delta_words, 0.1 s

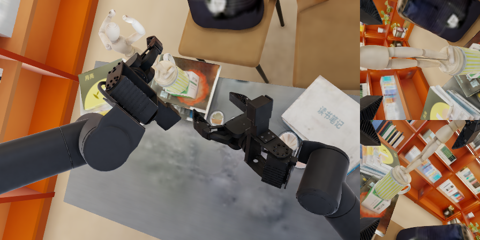R -242 740 163, -70 29 65, 67 60 44, 108. L -397 620 264, -42 66 62, -83 0 -56, 108. Camera 1022, -40 91 14, 91 40 0

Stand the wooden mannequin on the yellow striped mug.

R right 0 tipaway 0 close 1 L right 12 up 15 near 12 tipaway 0
